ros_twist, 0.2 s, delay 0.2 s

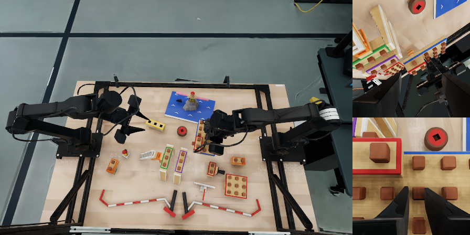R 16 -117 156, 9 49 -87, 99 -17 0, 13. L 24 152 255, 0 -78 -63, 81 -37 46, 42. Camera -307 13 1034, 42 1 -91, 2 -100 0

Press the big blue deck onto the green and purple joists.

right_twist: {linear: {x: -0.082, y: 0.147, z: 0.151}, angular: {x: 0.04, y: 0.00, z: -0.04}}
right_gripper: {position: 0.000}
left_twist: {linear: {x: 0.000, y: 0.000, z: 0.000}, angular: {x: 0.00, y: 0.00, z: 0.00}}
left_gripper: {position: 0.043}
